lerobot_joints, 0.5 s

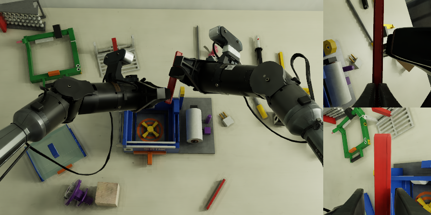R joints 21 92 -67 51 38 -2, 367 -60 230, 42 65 -63, 0 -70 -72, 29. L joints -31 97 -61 -83 35 43, 328 -23 212, 32 -81 -50, -30 -58 76, 5. Camera 3 2 849, 42 -3 -91, 0 -100 4
{"right_j1.pos": 21.3, "right_j2.pos": 91.6, "right_j3.pos": -67.1, "right_j4.pos": 50.5, "right_j5.pos": 37.5, "right_j6.pos": -2.2, "right_grip.pos": 29, "left_j1.pos": -31.2, "left_j2.pos": 96.6, "left_j3.pos": -60.6, "left_j4.pos": -83.0, "left_j5.pos": 34.6, "left_j6.pos": 42.8, "left_grip.pos": 5}

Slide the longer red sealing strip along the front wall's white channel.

{"right_j1.pos": 17.2, "right_j2.pos": 86.4, "right_j3.pos": -66.9, "right_j4.pos": 46.9, "right_j5.pos": 44.5, "right_j6.pos": 0.8, "right_grip.pos": 30, "left_j1.pos": -31.2, "left_j2.pos": 96.6, "left_j3.pos": -60.6, "left_j4.pos": -83.0, "left_j5.pos": 34.6, "left_j6.pos": 42.8, "left_grip.pos": 0}
